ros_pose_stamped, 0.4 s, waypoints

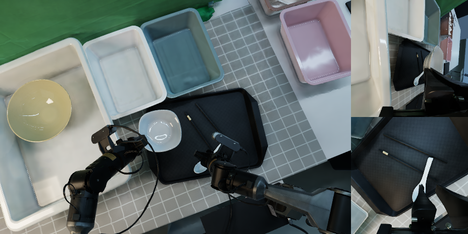R 198 -131 83, 19 -10 -98, -72 -69 -7, 36. L 327 66 202, 34 -58 -74, 2 -78 63, 3. Camera 217 0 982, 17 -7 -98, -34 -94 0
right_pose: {position: {x: 0.1985, y: -0.1307, z: 0.0829}, orientation: {x: 0.913, y: -0.395, z: 0.107, w: 0.007}}
right_gripper: {position: 0.0356}
left_pose: {position: {x: 0.3269, y: 0.0664, z: 0.2025}, orientation: {x: 0.930, y: 0.066, z: 0.157, w: 0.325}}
left_gripper: {position: 0.0030}

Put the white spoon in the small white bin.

right_pose: {position: {x: 0.1967, y: -0.1220, z: 0.0795}, orientation: {x: 0.900, y: -0.427, z: 0.086, w: 0.027}}
right_gripper: {position: 0.0340}
left_pose: {position: {x: 0.3250, y: 0.0842, z: 0.2144}, orientation: {x: 0.926, y: 0.077, z: 0.161, w: 0.333}}
left_gripper: {position: 0.0000}
